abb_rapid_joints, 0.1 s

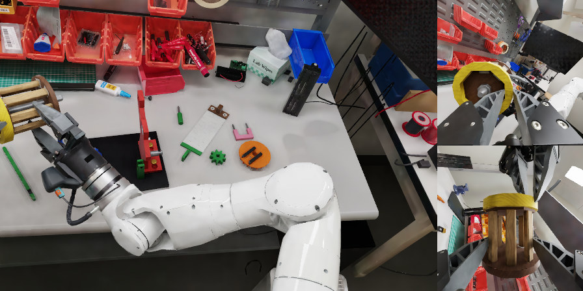R joints 8 -75 -34 -107 22 26 -58, 455 231 266, 55 77 33, -10 -32 94, 70. L joints 50 39 -36 -116 -122 10 -52, 391 274 304, 66 -73 -18, -60 -66 46, 14. Camera -15 -8 858, 60 -15 -79, 0 -98 18
T_ROB_R: MoveAbsJ [8.4,-75.3,-33.5,-107.5,22.5,25.9,-58.3], vmax, fine, tool0;
T_ROB_R: g_MoveTo 69.8;
T_ROB_L: MoveAbsJ [49.6,38.6,-35.9,-115.9,-122.2,9.7,-52.5], vmax, fine, tool0;
T_ROB_L: g_MoveTo 13.6;

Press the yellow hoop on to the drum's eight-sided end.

T_ROB_R: MoveAbsJ [8.5,-75.4,-33.5,-107.6,22.2,25.7,-58.3], vmax, fine, tool0;
T_ROB_R: g_MoveTo 29.2;
T_ROB_L: MoveAbsJ [49.7,38.2,-36.2,-116.2,-122.3,9.7,-52.2], vmax, fine, tool0;
T_ROB_L: g_MoveTo 0.0;
